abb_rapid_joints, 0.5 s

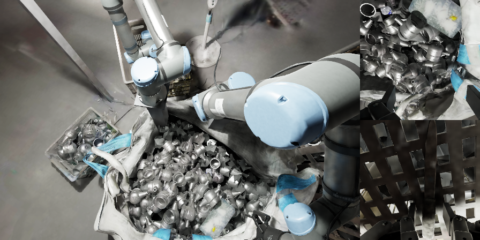R joints -235 -163 -118 -6 98 22, -344 -327 326, 31 5 -95, -19 98 -1, 36. L joints -54 -115 -107 -64 69 -53, 542 309 728, 1 -43 -90, 100 1 0, 88. Camera 368 6 1542, -28 -5 -96, -16 99 0
T_ROB_R: MoveAbsJ [-234.7,-163.3,-117.5,-5.8,98.4,22.3], vmax, fine, tool0;
T_ROB_R: g_MoveTo 36.4;
T_ROB_L: MoveAbsJ [-54.5,-115.2,-106.5,-63.9,69.4,-52.7], vmax, fine, tool0;
T_ROB_L: g_MoveTo 87.6;

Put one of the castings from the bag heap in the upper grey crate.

T_ROB_R: MoveAbsJ [-234.2,-150.1,-125.3,-8.7,97.5,23.4], vmax, fine, tool0;
T_ROB_L: g_MoveTo 87.4;
